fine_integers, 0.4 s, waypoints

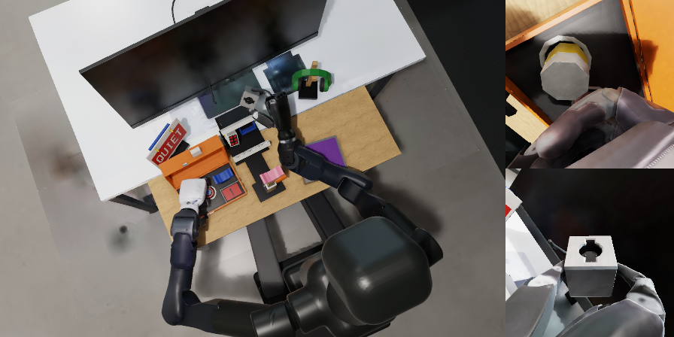R 590 -24 257, 82 57 -4, 43 -59 68, 45, tips 17 87 173, 17 147 187, 0 92 117, -19 97 120, -36 104 117. L 420 221 56, -6 -29 -96, 93 -37 5, 32, tips -3 93 164, -3 144 176, 10 97 113, 24 100 112, 41 104 109. Camera 177 167 1456, 18 -8 -98, -44 -90 0
58967,-2437,25679,17029,13717,21042,4523,1655,8701,17255,1706,14697,18712,-6,9247,11703,-1854,9743,11985,-3590,10354,11691,42029,22052,5589,24174,16310,-3117,3238,-337,9256,16391,-258,14417,17582,965,9703,11268,2437,10014,11219,4120,10384,10875

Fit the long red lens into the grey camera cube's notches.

58968,-2451,25658,17044,13708,21044,0,1657,8636,17271,1704,14653,18708,-4,9249,11691,-1854,9743,11985,-3590,10354,11691,44203,20876,17714,21495,15556,-1138,0,-337,9255,16392,-248,14329,17566,965,9704,11266,2436,10015,11217,4117,10386,10863
